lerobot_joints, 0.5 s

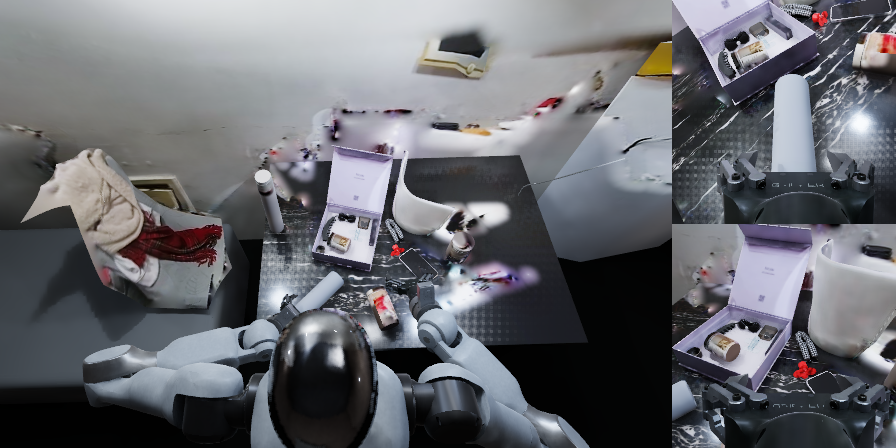R joints -88 38 18 137 59 -34 37, 426 -218 193, 82 13 -56, 16 -99 0, 102. L joints 49 -27 39 -133 -56 39 -39, 346 96 90, 59 -32 -74, -68 -70 -24, 83. Camera -84 -23 1309, 52 1 -85, 0 -100 -2
{"right_j1.pos": -87.9, "right_j2.pos": 38.3, "right_j3.pos": 18.3, "right_j4.pos": 137.2, "right_j5.pos": 59.2, "right_j6.pos": -34.0, "right_j7.pos": 37.0, "right_grip.pos": 100, "left_j1.pos": 49.0, "left_j2.pos": -26.5, "left_j3.pos": 38.6, "left_j4.pos": -133.5, "left_j5.pos": -55.9, "left_j6.pos": 38.6, "left_j7.pos": -38.9, "left_grip.pos": 82}

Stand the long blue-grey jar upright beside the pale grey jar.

{"right_j1.pos": -87.9, "right_j2.pos": 38.3, "right_j3.pos": 18.3, "right_j4.pos": 137.2, "right_j5.pos": 59.2, "right_j6.pos": -34.0, "right_j7.pos": 37.0, "right_grip.pos": 100, "left_j1.pos": 46.3, "left_j2.pos": -29.9, "left_j3.pos": 43.0, "left_j4.pos": -128.0, "left_j5.pos": -54.3, "left_j6.pos": 36.1, "left_j7.pos": -38.2, "left_grip.pos": 82}
